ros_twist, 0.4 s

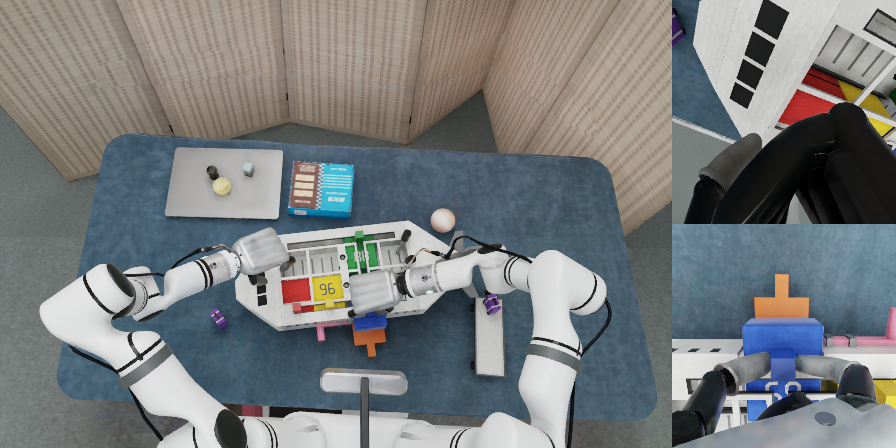R 288 -28 149, -17 -2 -99, -16 99 1, 17, tips 3 100 118, -8 118 144, -14 80 85, -30 80 74, -46 82 67. L 351 186 204, -25 -20 -95, 56 -83 2, 34, tips 8 94 125, 27 125 145, 22 86 74, 40 82 70, 57 84 61. Camera -16 50 1337, 40 0 -92, 3 -100 1

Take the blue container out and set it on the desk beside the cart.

right_twist: {linear: {x: -0.007, y: -0.003, z: 0.002}, angular: {x: 0.00, y: 0.00, z: 0.00}}
right_gripper: {position: 0.000}
right_thumb: {thumb_x: 0.000, thumb_y: 0.000, thumb_z: 0.000}
right_index: {index_x: 0.000, index_y: 0.000, index_z: 0.000}
right_middle: {middle_x: 0.000, middle_y: 0.000, middle_z: 0.000}
right_ring: {ring_x: 0.000, ring_y: 0.000, ring_z: 0.000}
right_little: {little_x: 0.000, little_y: 0.000, little_z: 0.000}
left_twist: {linear: {x: 0.000, y: 0.000, z: 0.000}, angular: {x: 0.00, y: 0.00, z: 0.00}}
left_gripper: {position: 0.040}
left_thumb: {thumb_x: 0.000, thumb_y: 0.000, thumb_z: 0.000}
left_index: {index_x: 0.000, index_y: 0.000, index_z: 0.000}
left_middle: {middle_x: 0.000, middle_y: 0.000, middle_z: 0.000}
left_ring: {ring_x: 0.000, ring_y: 0.000, ring_z: 0.000}
left_little: {little_x: 0.000, little_y: 0.000, little_z: 0.000}
